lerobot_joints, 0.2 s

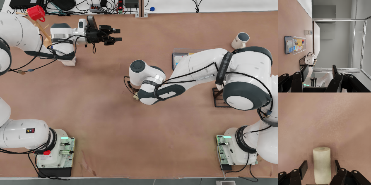R joints 53 37 10 -107 -9 145 104, 295 38 25, 0 1 -100, -58 -81 -1, 66. L joints 2 21 -19 -122 -97 105 54, 530 134 305, 2 -100 0, 0 0 100, 61. Camera -85 18 1038, 36 1 -93, 0 -100 -2
{"right_j1.pos": 52.7, "right_j2.pos": 37.1, "right_j3.pos": 9.6, "right_j4.pos": -107.3, "right_j5.pos": -9.2, "right_j6.pos": 145.0, "right_j7.pos": 104.2, "right_grip.pos": 75, "left_j1.pos": 2.0, "left_j2.pos": 21.4, "left_j3.pos": -18.6, "left_j4.pos": -121.6, "left_j5.pos": -97.3, "left_j6.pos": 105.2, "left_j7.pos": 53.7, "left_grip.pos": 68}

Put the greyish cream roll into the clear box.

{"right_j1.pos": 52.7, "right_j2.pos": 36.8, "right_j3.pos": 9.6, "right_j4.pos": -107.7, "right_j5.pos": -9.2, "right_j6.pos": 144.8, "right_j7.pos": 104.2, "right_grip.pos": 70, "left_j1.pos": 2.0, "left_j2.pos": 21.4, "left_j3.pos": -18.6, "left_j4.pos": -121.6, "left_j5.pos": -97.3, "left_j6.pos": 105.2, "left_j7.pos": 53.7, "left_grip.pos": 68}
